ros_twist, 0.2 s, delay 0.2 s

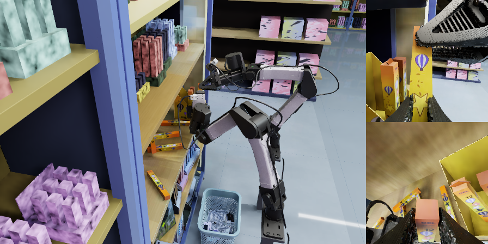R 367 -190 192, 90 32 -30, 7 -78 -62, 26. L 367 -150 141, 12 -98 17, -99 -12 4, 12. Camera 147 1055 783, 21 -82 -53, -97 -24 0

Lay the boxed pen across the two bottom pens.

right_twist: {linear: {x: -0.085, y: -0.029, z: 0.025}, angular: {x: -0.01, y: 0.02, z: 0.00}}
right_gripper: {position: 0.056}
left_twist: {linear: {x: 0.002, y: 0.052, z: 0.024}, angular: {x: 0.13, y: 0.02, z: 0.23}}
left_gripper: {position: 0.000}
